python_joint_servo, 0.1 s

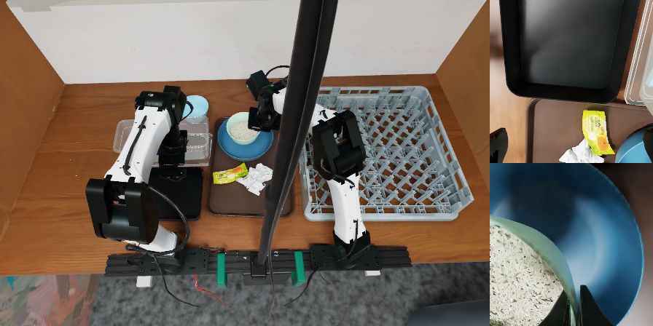R joints 29 123 102 -53 0 35, 424 -18 104, 24 14 -96, -8 -98 -17, 5. L joints -9 85 77 -85 -3 -102, 240 228 196, -2 6 -100, 100 5 -1, 92. Camera -174 35 914, 50 0 -87, -2 -100 -1
right.servo_j([0.512, 2.144, 1.786, -0.925, -0.009, 0.606])
right.gripper.move(0.005)
left.servo_j([-0.150, 1.485, 1.353, -1.480, -0.053, -1.778])
left.gripper.move(0.092)

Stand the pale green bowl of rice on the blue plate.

right.servo_j([0.504, 2.213, 1.764, -0.879, -0.039, 0.568])
right.gripper.move(0.000)
